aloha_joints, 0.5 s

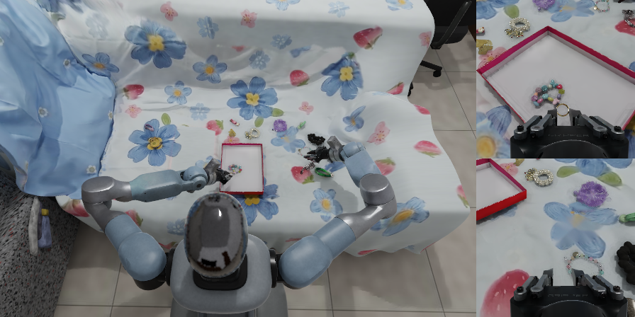R joints 32 37 -103 55 77 1 -43, 623 -388 56, 40 48 -78, 77 -64 0, 29. L joints -15 -46 69 -108 -90 31 -26, 495 2 74, 44 -44 -78, -72 -69 -1, 20. Camera -137 -48 1365, 49 1 -87, 1 -100 0
[-0.259, -0.806, 1.209, -1.884, -1.568, 0.549, -0.459, 0.19, 0.563, 0.640, -1.794, 0.960, 1.341, 0.014, -0.747, 0.28]

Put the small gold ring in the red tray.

[-0.253, -0.876, 1.308, -1.857, -1.570, 0.455, -0.495, 0.14, 0.563, 0.640, -1.794, 0.960, 1.341, 0.014, -0.747, 0.29]
